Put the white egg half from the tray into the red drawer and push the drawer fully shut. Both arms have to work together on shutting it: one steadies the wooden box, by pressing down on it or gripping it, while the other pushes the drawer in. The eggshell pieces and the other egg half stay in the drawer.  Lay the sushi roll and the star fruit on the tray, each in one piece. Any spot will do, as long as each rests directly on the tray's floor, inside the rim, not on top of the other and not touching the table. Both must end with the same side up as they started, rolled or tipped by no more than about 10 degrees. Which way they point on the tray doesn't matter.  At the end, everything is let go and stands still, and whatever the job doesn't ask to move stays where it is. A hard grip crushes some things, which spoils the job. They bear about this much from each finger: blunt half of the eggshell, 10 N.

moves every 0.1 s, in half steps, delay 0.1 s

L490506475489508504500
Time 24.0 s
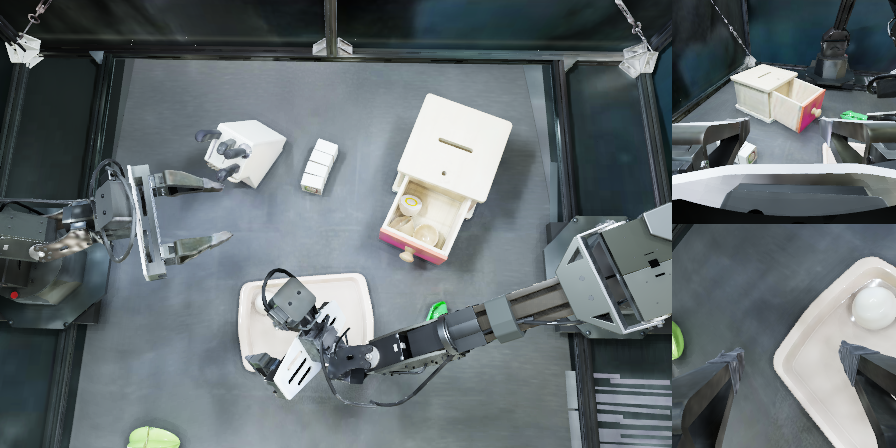C575 R471706254425564514551543575062 L463675296596521520480501598062

L480514449478518505500
R497500513509506492500 L473516430471524509500
R497502529520512486500 L471518420471528512500
R493494520515510489500 L480512443479520509500
R493494518512510486500 L479514445482520511500
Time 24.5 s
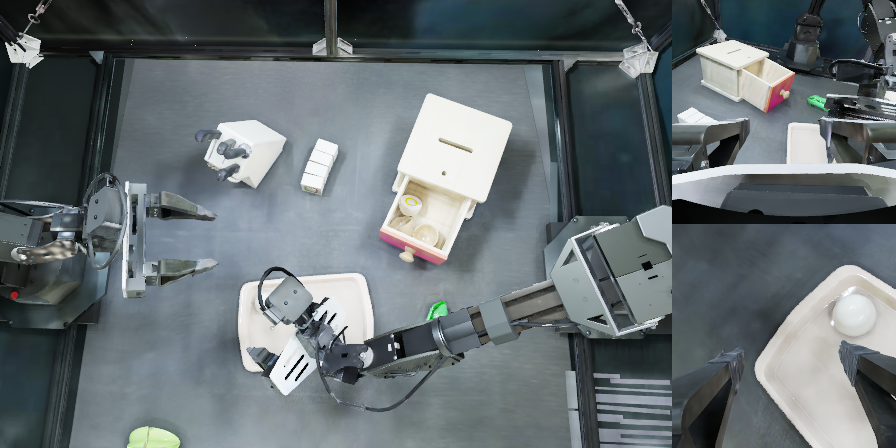C575 R471708259431568523557532575062 L458678284595530501493520598062

R492494519513510482500 L475516434480522514500
R491492516509510487500 L479512445485520511500
R491494516506508484495 L477514441486520517500
R490496518504508480495 L475516434482522521500
R490492518502506486500 L483506446486518517500
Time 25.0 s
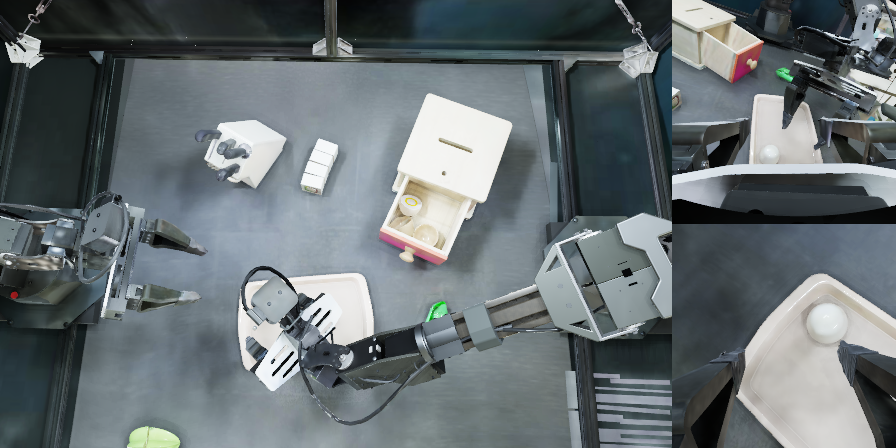C575 R471709262443576532565517575058 L452683271589542484502532595062

R492494522499508483500 L484502442486518520500
R491496523498506480500 L481502436485518524500
R490494515499504486500 L486498449489514517500
R490492515496504486500 L486500446493516520500
R490494515493502484500 L481506439495518527500
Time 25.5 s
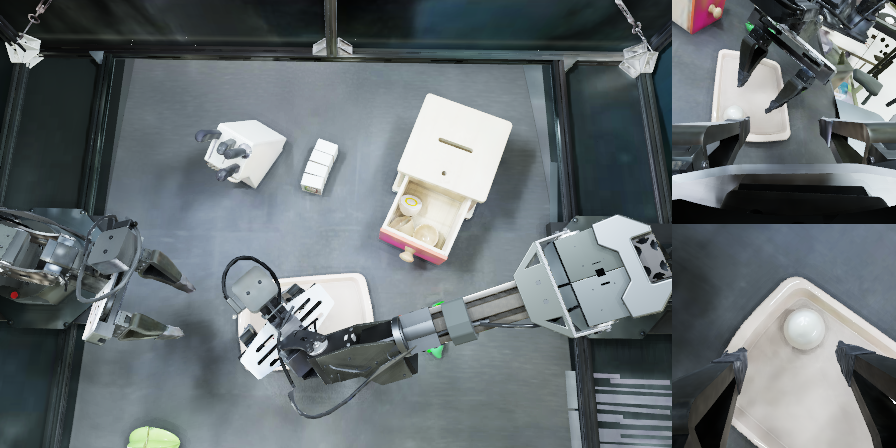C575 R471711266456583534569506572058 L447686260579553470506543590062

R490496518491500482500 L476510427496522536500
R489498519491500482500 L474510425499522538500
R490498515490500484495 L476510427502518538500
R488496511490500487495 L476508427504518538500
R489496507494500492500 L476510427510518538500
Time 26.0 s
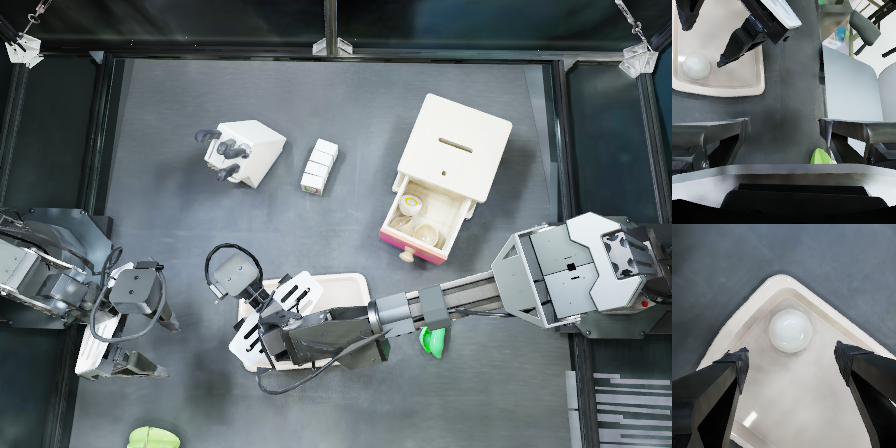C575 R472713269471591529569499573053 L440691245553574459504546589062

R490498505495500496500 L476510430513516537500
R487498502 L476512430517514536500
R487498502499500502500 L476510430521512534500
R489496504 L474512428524510531500
R489492504499500502500 L476512427528510529500
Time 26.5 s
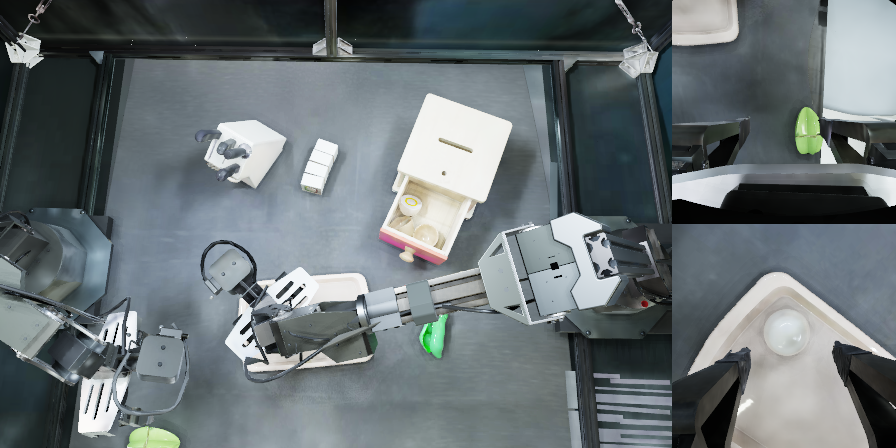C575 R472716270475593528569497573053 L433697230524592468499533594062

R489492504 L476514427530508526500
R489490504 L476514432530506523500
R489488504 L485506453521504513500
R489488501 L490510462516504509500
R489488501 L494514466513502506500
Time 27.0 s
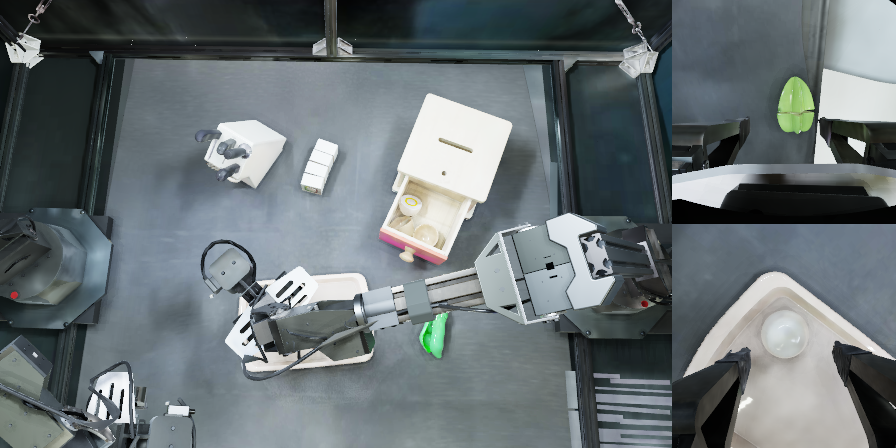C575 R472717270476593527569497572053 L428703219506599488499513599062

R489486501 L493514468513502506500
R489486501 L495508472509502502500
R489486501 L497506482504502501500
R489486501 L502504488502502501500
R489486501 L505504491
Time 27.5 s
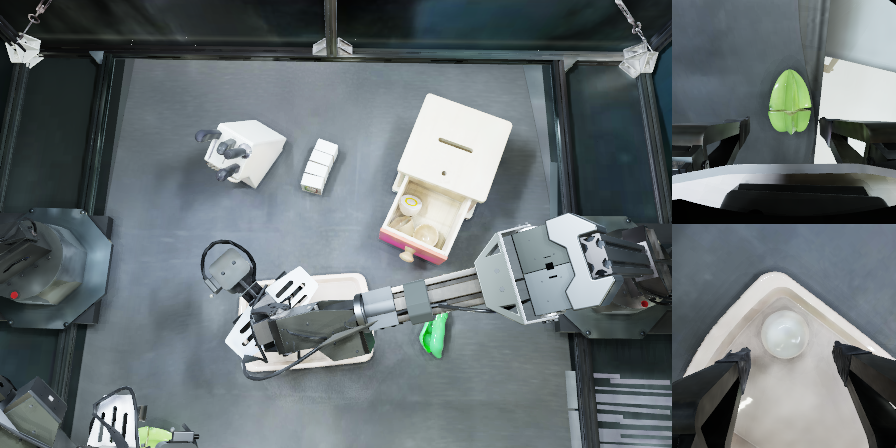C575 R472717270476593527569497572053 L426708216501600496500504600062

R490488502 L505502491500502500500
R494490500 L505502491500502500500
R496494502 L505502491500500500500
R497494500 L505498491500500500500
R497494500 L506492490
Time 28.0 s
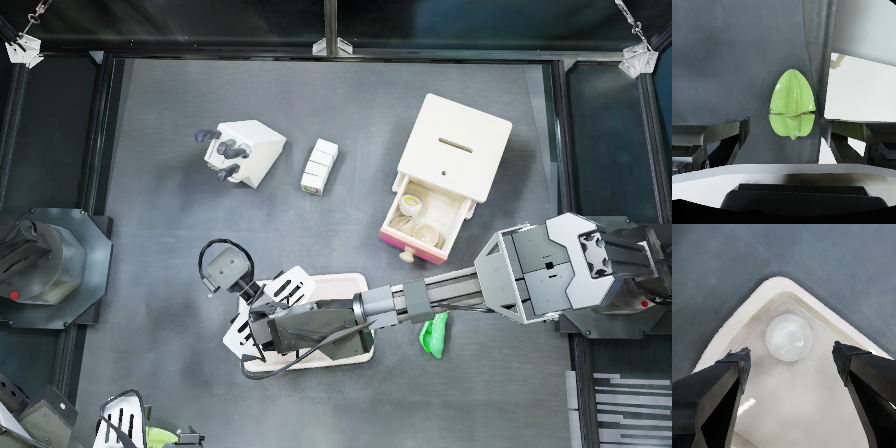C575 R471716270474593527569498572053 L426712216498600499501501600062

R497494500 L505488491
R497494500 L504486493
R497494500 L505484491
R500496500 L505484491
L505484491
L504486493
R500496500 L504486493
R500496500 L504486493
R500496500 L502488494
R499496502 L502488494
L502488494
L502488494
L502488494
L502488494
L501490496
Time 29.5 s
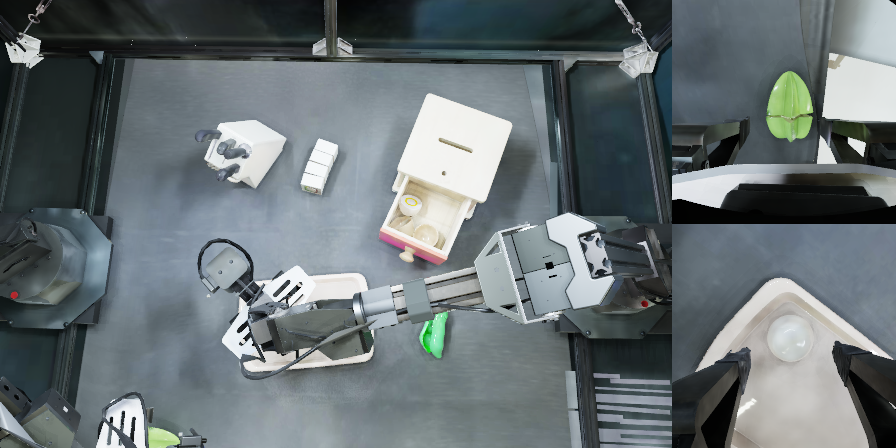C575 R470716270474593527569498573053 L426712215499600499501501600062

R500496500 L500492497
L500494497
L500494497
L501496498
L501494498
L501496498
L500496497
L500496497
L501496498
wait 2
L500496497
L501496498
L500496497
hold
R502514501 L497516497
R500528503 L497532497498502499500
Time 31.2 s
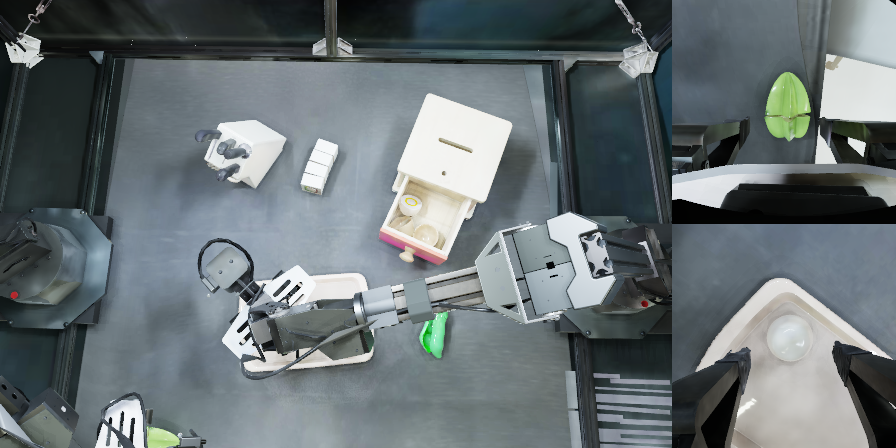C575 R471716270474593527569498573053 L427711215499600498501503600062

R500532503 L494540500
R502534504 L490546505
R503536505 L491542508
R503538505 L492538509
R505540504 L491534508
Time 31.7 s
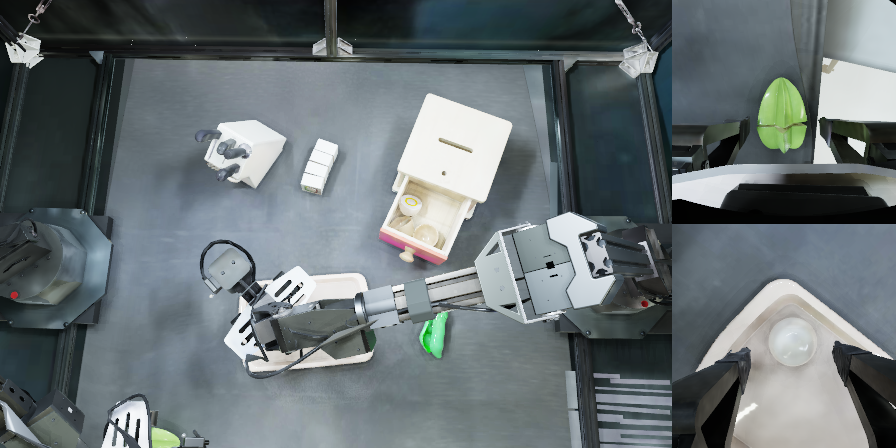C575 R470718270472592527568500573053 L427717213501600496501504600062

R506534502 L491526508
R506534502 L491526511
R505538504 L491528511
R505540504 L492532509
R507538504 L491528511
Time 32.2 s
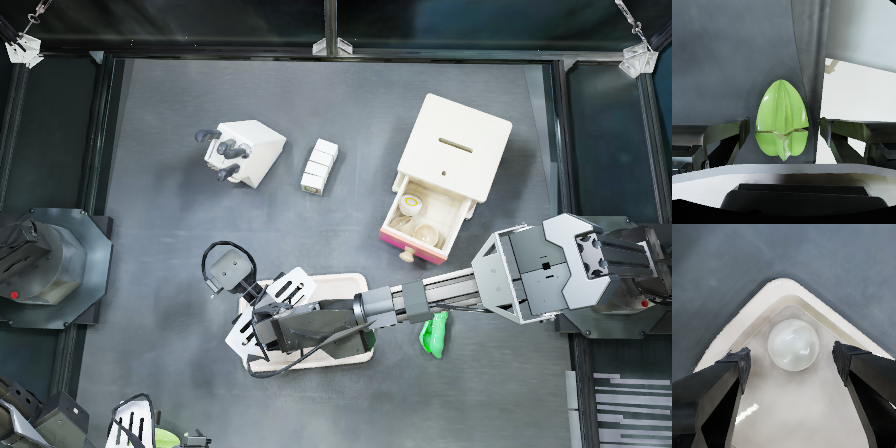C575 R470721270472592527568500573053 L427720213501600496501504600062

R507532504 L491522511
R505528504 L491516511
R505528504 L491514511
R505526504 L491514511
R505524504 L491514511
